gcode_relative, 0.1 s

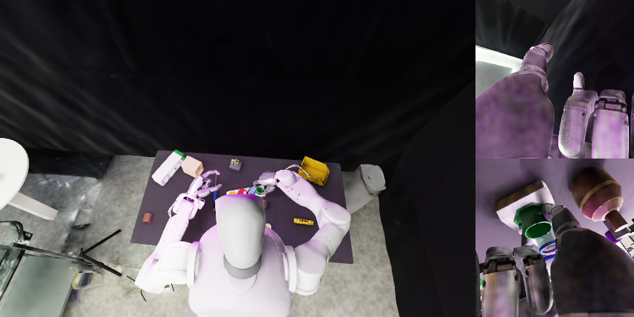R 454 -96 33, -16 19 -97, -75 -67 -1, 34, tips -45 -74 199, -45 -120 200, -25 -78 97, -4 -80 91, 14 -84 82. L 416 126 241, 23 -97 -7, 97 22 13, 50, tips -48 73 195, -47 135 196, -22 83 95, -3 85 90, 15 90 78. Camera -93 -1 1357, 50 3 -87, 4 -100 -1

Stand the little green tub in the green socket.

T1 G91 G1 X0.0 Y0.3 Z0.5 A0.1 B0.0 C0.2 S20.4
T2 G91 G1 X0.0 Y0.0 Z0.0 A0.0 B0.0 C0.0 S53.7
